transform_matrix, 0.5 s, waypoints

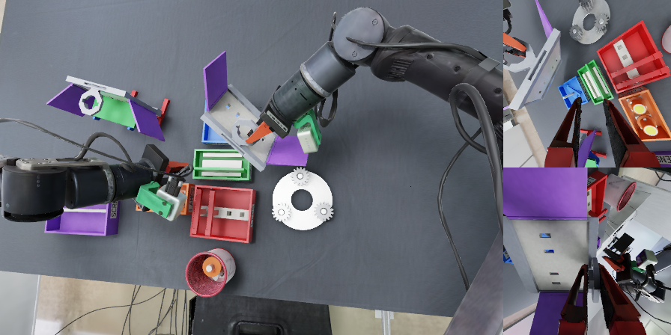R 425 -116 195, -40 74 -54, -70 14 70, 11. L 356 23 181, 18 -42 -89, -77 50 -40, 29. Camera 297 -210 676, 13 19 -97, 1 -98 -19
right matrix: -0.597 -0.695 -0.400 0.425 -0.659 0.141 0.739 -0.116 -0.457 0.705 -0.542 0.195; gripper: 0.011
left matrix: -0.615 -0.767 0.184 0.356 -0.754 0.503 -0.422 0.023 0.231 -0.398 -0.888 0.181; gripper: 0.029

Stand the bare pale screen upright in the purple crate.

right matrix: -0.660 -0.626 -0.416 0.428 -0.627 0.153 0.764 -0.109 -0.415 0.765 -0.493 0.196; gripper: 0.000
left matrix: -0.811 -0.392 0.434 0.414 -0.542 0.783 -0.306 -0.034 -0.219 -0.483 -0.848 0.236; gripper: 0.030
